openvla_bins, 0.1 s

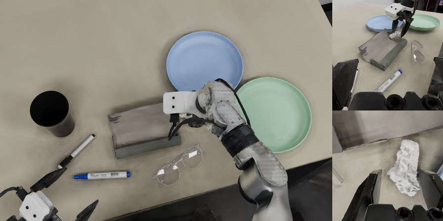R 63 10 978, -24 22 94, -2 -97 23, 42. L -169 148 791, 67 -55 49, 72 65 -25, 87. Camera 942, 0 -35 -94

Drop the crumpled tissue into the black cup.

128 128 128 128 128 128 124 128 128 128 128 128 128 255
